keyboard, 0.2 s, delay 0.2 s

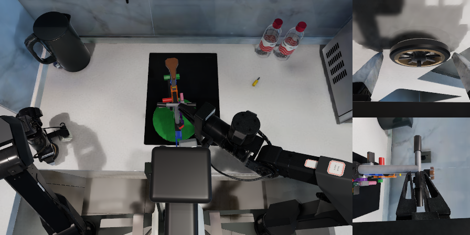R 16 586 228, -74 18 65, -2 -97 25, 8. L -516 916 175, -24 96 -15, 47 -2 -88, 97. Camera 929, -1 95 32, 100 1 0

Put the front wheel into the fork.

R> x8 L> d1 f2 s1 l1 x54
